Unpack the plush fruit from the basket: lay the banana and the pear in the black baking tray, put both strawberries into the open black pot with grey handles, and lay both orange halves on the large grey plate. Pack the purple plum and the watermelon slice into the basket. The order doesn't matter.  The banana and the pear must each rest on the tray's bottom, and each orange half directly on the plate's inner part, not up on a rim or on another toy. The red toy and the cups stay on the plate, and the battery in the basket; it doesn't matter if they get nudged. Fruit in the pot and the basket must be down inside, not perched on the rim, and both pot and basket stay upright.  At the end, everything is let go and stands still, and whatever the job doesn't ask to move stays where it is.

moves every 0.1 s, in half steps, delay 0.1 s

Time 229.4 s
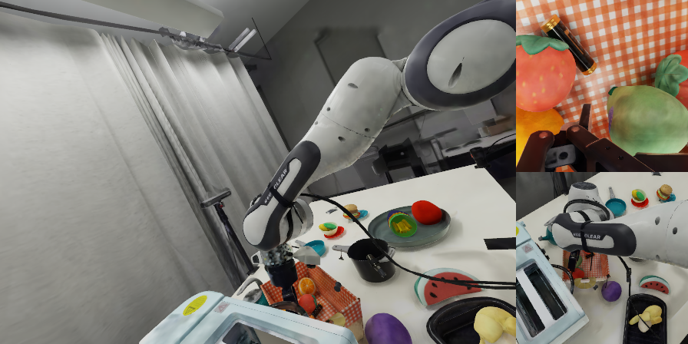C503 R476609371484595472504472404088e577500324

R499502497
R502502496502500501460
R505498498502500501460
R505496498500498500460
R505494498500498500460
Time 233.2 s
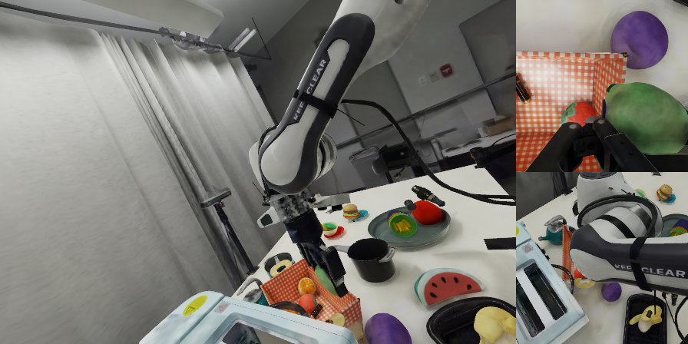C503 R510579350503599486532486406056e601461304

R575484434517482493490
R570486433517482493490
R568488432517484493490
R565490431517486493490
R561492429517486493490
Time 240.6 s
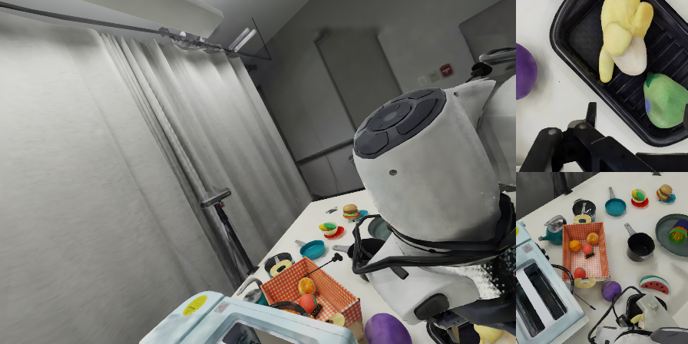C503 R542587314516596521569504428088e623449284

R442496582486506504500
R442502582486506504500
R442504587486506504500
R441508588486506504500
R441508588486506504500
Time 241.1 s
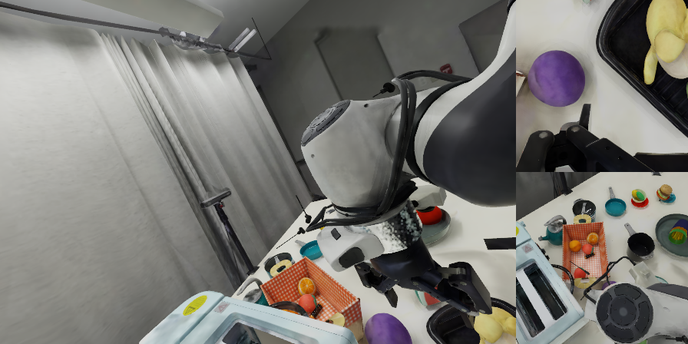C503 R534583327513598516566504425088e619451288

R441510588486506504500
R440510590486504504500
R440512590488504505500
R441514593488504505500
R441516593488506505500
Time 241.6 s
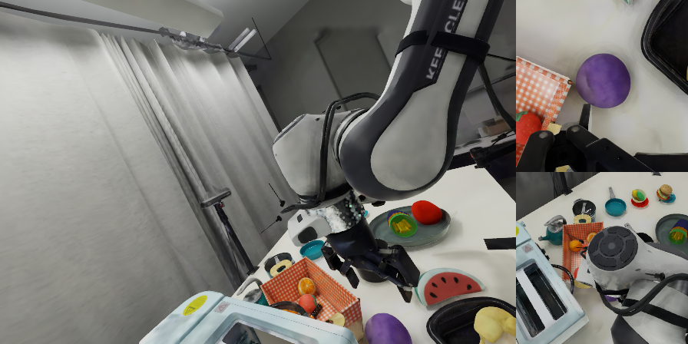C503 R524581341509599511562503422088e612454294

R440518595488506505500
R439518596488506505500
R439520596487506507500
R439522596487506507500
R439524599487506507500
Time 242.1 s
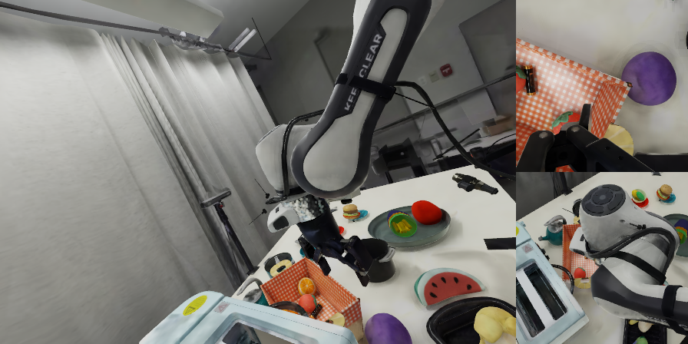C503 R514579356504600506558502419088e604458301

R439526599488504505500
R438528601488504505500
R437532600487504507500
R437536600487506507500
R436540602487506507500
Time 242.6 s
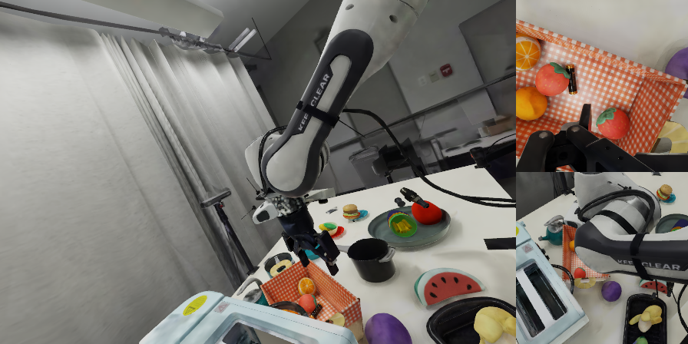C503 R504578371500600501555500417088e597466310

R437544600487506507500
R451544578490504506500
R456550569490502506500
R459552562490502506500
R461552559490502506500
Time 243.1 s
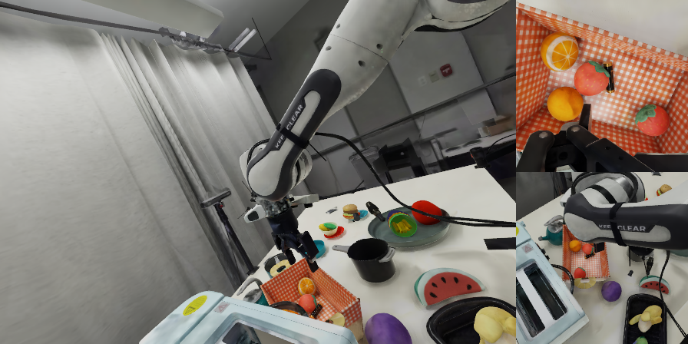C503 R495581383497600496552498414088e590476318

R471548550493502505500
R477552542493502505500
R483554532493502505500
R487552527493502505500
R491552525494500503500
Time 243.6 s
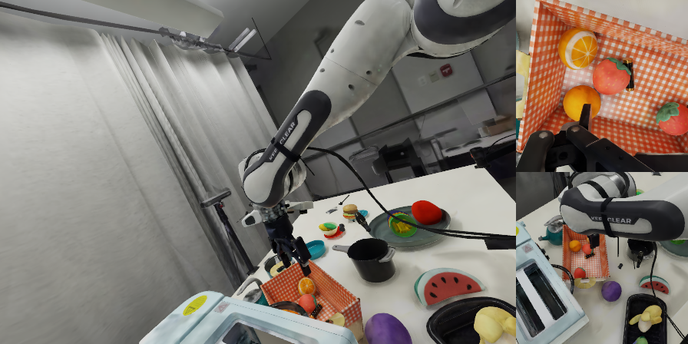C503 R491585388495600494550497414088e586483323

R493550526494500503500
R494548524494500503500
R496548525493500505500
R497546523493500505500
R499540522495500504500
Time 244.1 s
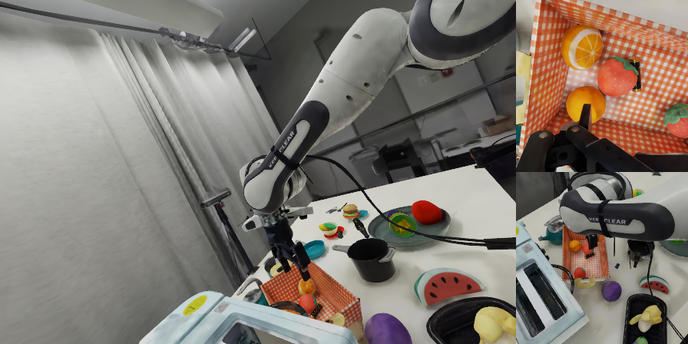C503 R489589389494600493550497413088e585487324

R500536521
R501532519
R501530519
R501530519
R502528517
R500522513
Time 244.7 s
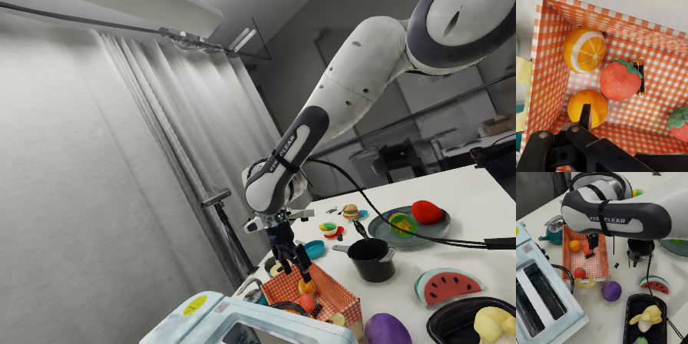C503 R489591390494599492550496413088e584489326

R496512507
R494502503
R494496499
R496494498
R501496498
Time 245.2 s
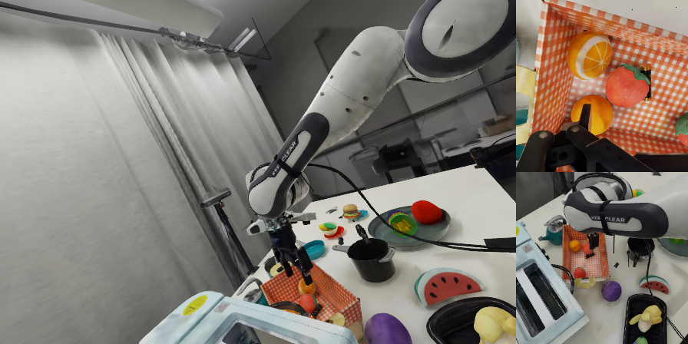C503 R489594392493599491550496413088e584491327

R504498497
R505498498
R505498498
R505498498
R505498498
R505498498
R504506497
R505514496
R501536494500496500500
R500556491
R498574492
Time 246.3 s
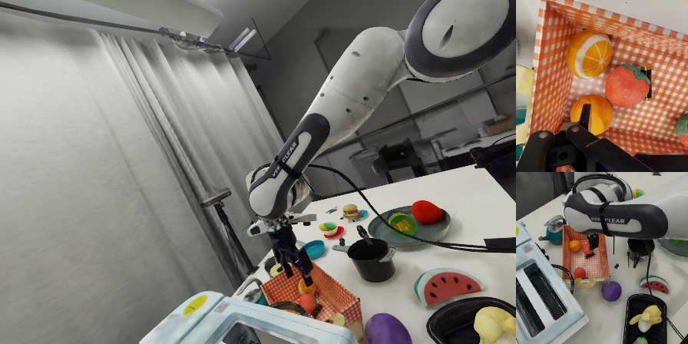C503 R489596391492599491550496414088e584492328

R493586492
R492588493
R489586494
R492560498
R493536501
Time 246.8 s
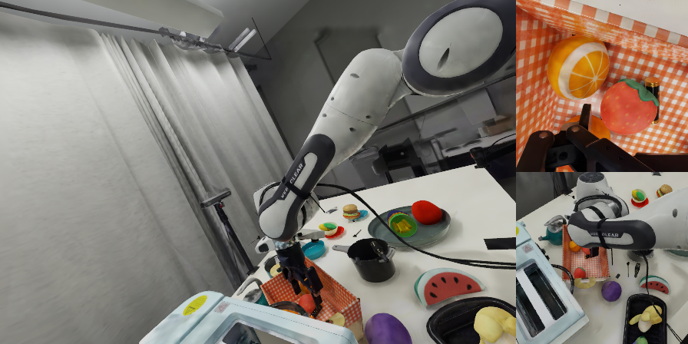C503 R489609389493599491551496414088e582496328

R491514504
R491504504
R491502504
R493504505
R494506503500498500460
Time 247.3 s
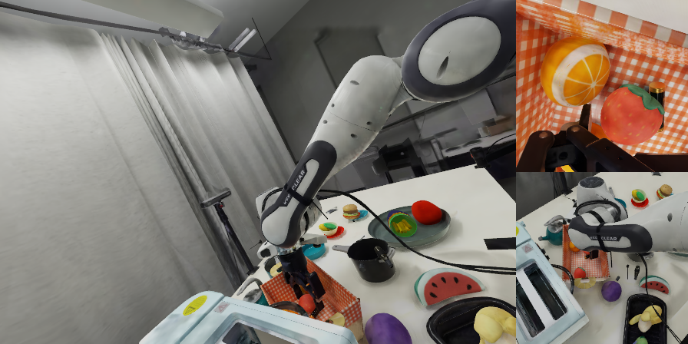C503 R488611389492599491551496414088e581498329

R496506503501498498460
R497506501501498498460
R500504500501498498460
R503500499501498498460
R504500502501500498460
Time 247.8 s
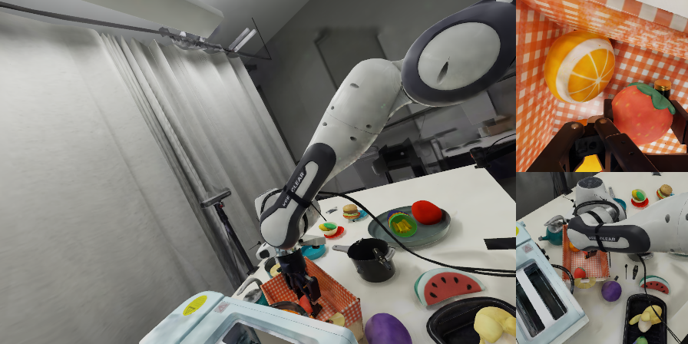C503 R487611390492599491552496415049e580499329

R510508499499500497460
R510508499499500497460
R510508499499500497460
R510508499
R510508499
R509506500
R509506500
R514498496
R520490493
R527466492
R533442490
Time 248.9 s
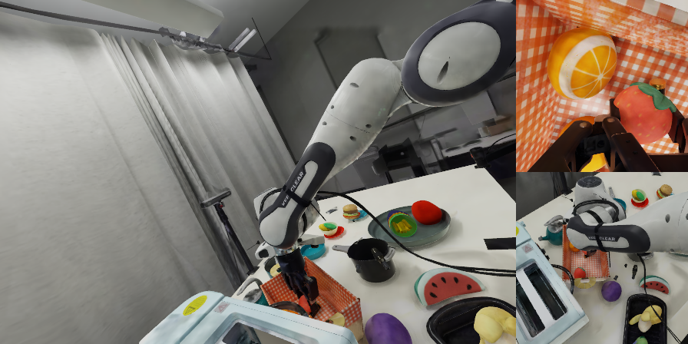C503 R487611390492599491552496415043e581498329

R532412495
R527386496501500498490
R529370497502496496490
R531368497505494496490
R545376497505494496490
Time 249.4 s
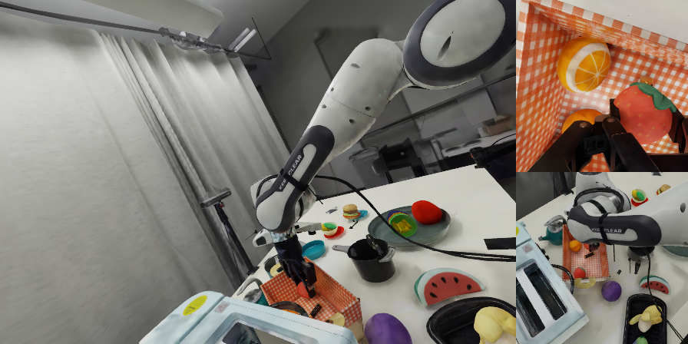C503 R490600391494600492553497415042e583492328

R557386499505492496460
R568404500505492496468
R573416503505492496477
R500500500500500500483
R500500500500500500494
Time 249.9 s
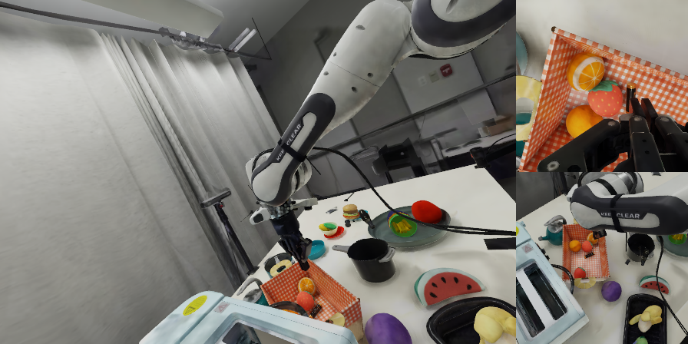C503 R497586394497600496556498417003e588483325

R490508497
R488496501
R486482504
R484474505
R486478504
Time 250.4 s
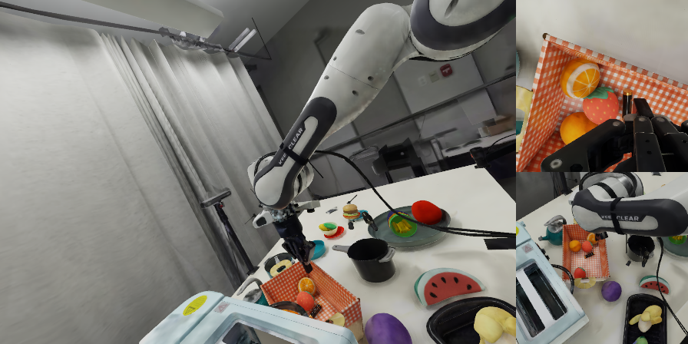C503 R498589394499600495557497418000e588484325

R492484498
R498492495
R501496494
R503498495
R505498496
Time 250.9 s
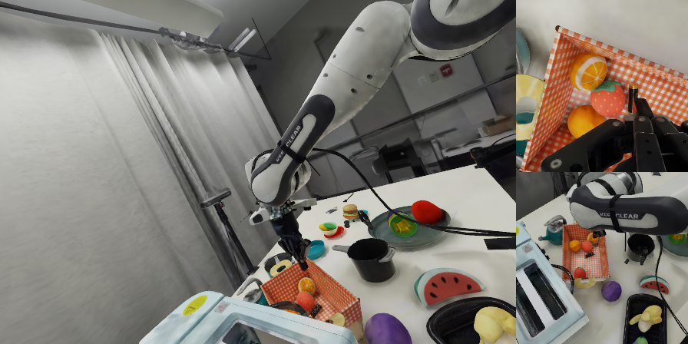C503 R496586394497600497557499418000e588484325

R505498496
R497504496499498502540
R493510496499496502540
R473524499500486504540
R454538500499478506540
R444560503500474509540
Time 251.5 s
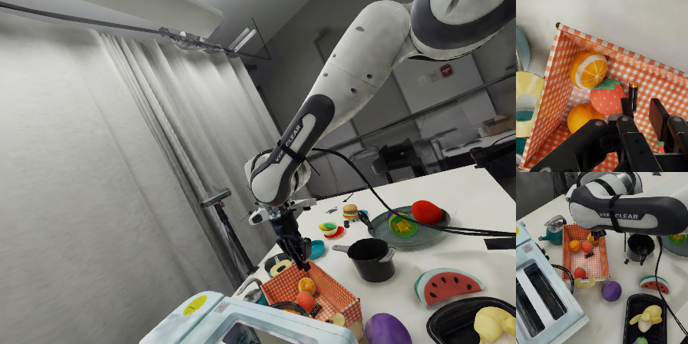C503 R495587393497600496560499420033e587485325

R435578510501474512537
R447592514500480509528
R460592515501486507518
R471570516502492505508
R474558513503494504500
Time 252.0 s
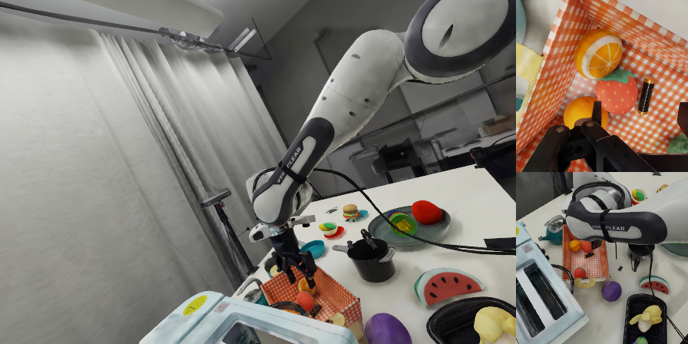C503 R489598393494600495567500425071e584492328

R477546513503494504500
R478540511503494504500
R482538513503494504500
R483538514501494503500
R484536512501494503500
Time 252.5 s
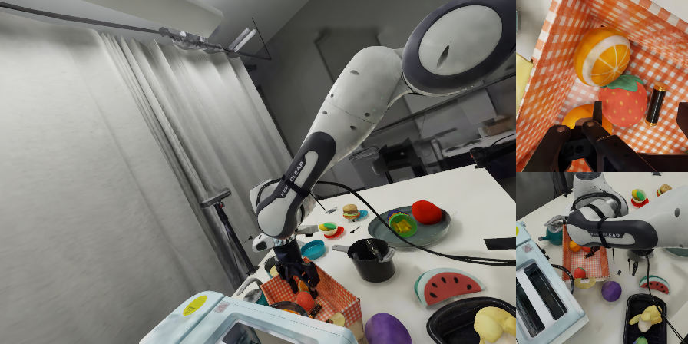C503 R488606392494600495567500426070e582496329

R484534512501494503500
R484530512503496504500
R484528512503496504500
R484528512503496504500
R485524510503494504500
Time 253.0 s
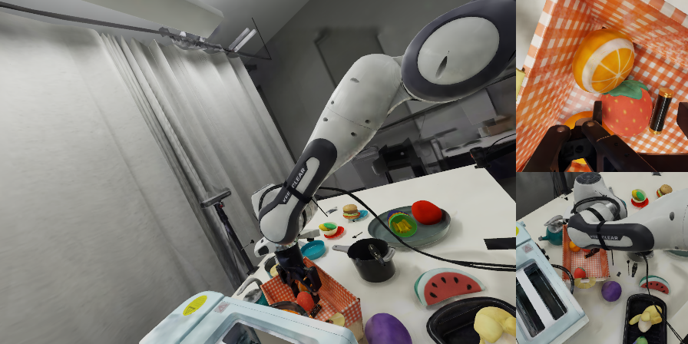C503 R488609393494600495567500426070e581498329

R485520510503494504500
R485518510
R485514510
R487514511
R488514509
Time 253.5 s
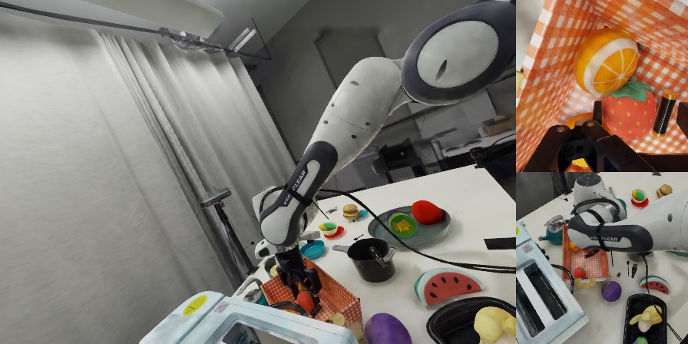C503 R487610393493600495567501426070e581499330

R493510508
R497506505
hold
hold
hold
